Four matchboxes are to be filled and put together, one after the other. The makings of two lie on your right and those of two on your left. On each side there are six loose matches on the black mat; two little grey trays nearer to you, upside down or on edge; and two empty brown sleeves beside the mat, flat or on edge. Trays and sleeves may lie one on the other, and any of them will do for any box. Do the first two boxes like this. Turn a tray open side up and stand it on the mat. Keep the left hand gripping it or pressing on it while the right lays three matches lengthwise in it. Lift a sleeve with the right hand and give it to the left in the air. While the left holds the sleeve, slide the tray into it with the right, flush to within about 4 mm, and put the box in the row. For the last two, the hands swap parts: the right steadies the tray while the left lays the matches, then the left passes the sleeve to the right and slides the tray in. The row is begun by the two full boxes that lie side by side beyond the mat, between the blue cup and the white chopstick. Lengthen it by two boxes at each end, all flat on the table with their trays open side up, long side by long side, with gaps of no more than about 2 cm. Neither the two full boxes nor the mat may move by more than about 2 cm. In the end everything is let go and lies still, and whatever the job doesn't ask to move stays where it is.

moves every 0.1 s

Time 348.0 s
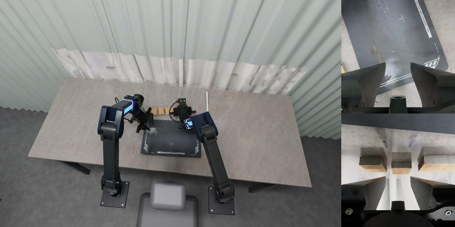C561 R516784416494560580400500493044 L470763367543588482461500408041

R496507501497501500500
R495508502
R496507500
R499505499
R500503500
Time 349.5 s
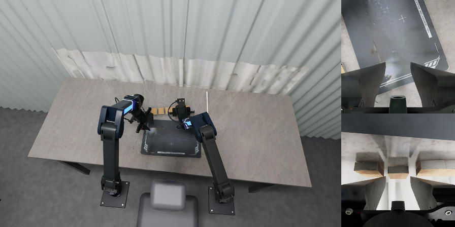C561 R515786417495562579400500493044 L470763367543588482461500408041

R500506499
R499505499
R499505500
R499505500
R500503500
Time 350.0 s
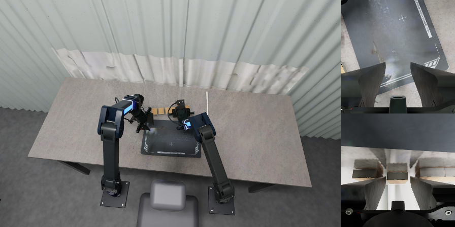C561 R514789416495561579400500493044 L470763367543588482461500408041

R501502499
R501502499
R501502499
R501502499
R501502499
R501502499
R501502499
R501502499
R501502499
hold
R501501499
hold
R501501499499500499493
R500501499499500499493
R499501499499500500486
R498500498499499500486
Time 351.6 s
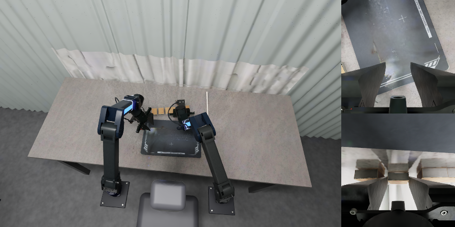C561 R515789416496561579400500494037 L470763367543588482461500408041

R498500498499499500486
R498500499499499500493
R498499498500499500493
R498497498500499500493
R498496495
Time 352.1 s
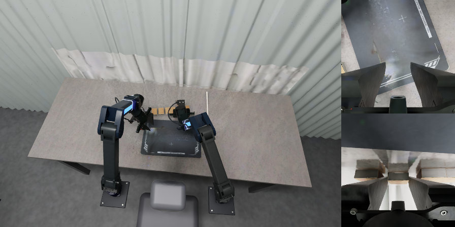C561 R515789415495562578400500494036 L470763367543588482461500408041

R499496493500498500490
R499496493
R499496494502498500490
R499496495502498500490
R499497497502498500490
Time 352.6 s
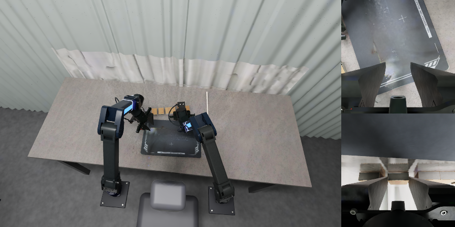C561 R515789411493563578400500492036 L470763367543588482461500408041

R499499498502498500490
hold
R499500500
hold
hold
hold
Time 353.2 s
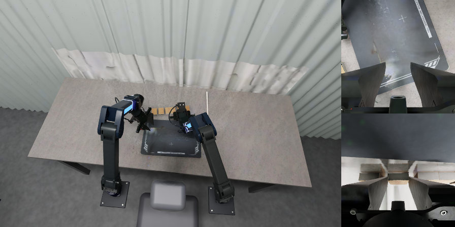C561 R515789411493562578400500491036 L470763367543588482461500408041

hold
R499500500501499500514
R499500500501499500507
R500498501
R500494504
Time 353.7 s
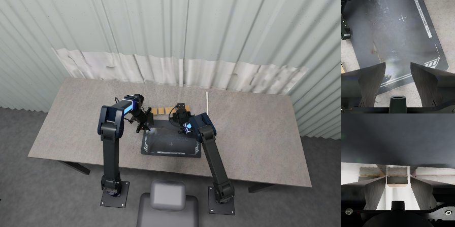C561 R514791410491562578401500489044 L470763367543588482461500408041

R500492503
R500490502
R498485502
R498483501
R499478499
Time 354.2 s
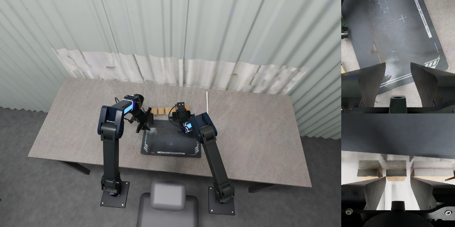C561 R514786410491562578401500488043 L470763367543588482461500408041

R502477497
R512471493
R521468488
R528470488
R530474489
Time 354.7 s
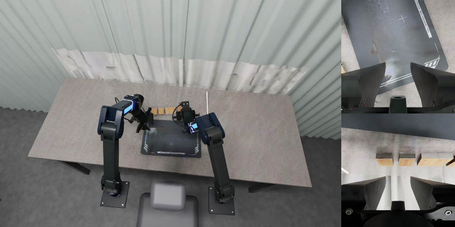C561 R522775403492563578401500489043 L470763367543588482461500408041

R528477489
R517484495
R514486497
R515487495
R517485496
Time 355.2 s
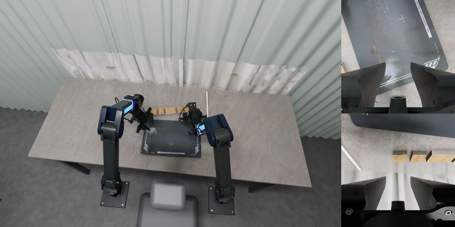C561 R530770399491563577401500489043 L470763367543588482461500408041

R514486498
R511489498
R509491499
R508491500
R507491500
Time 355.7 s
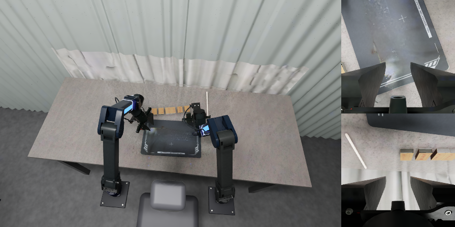C561 R535767396491563577401500489043 L470763367543588482461500408041

R507491501
R507491500
R506491500
R504492502
R502494503
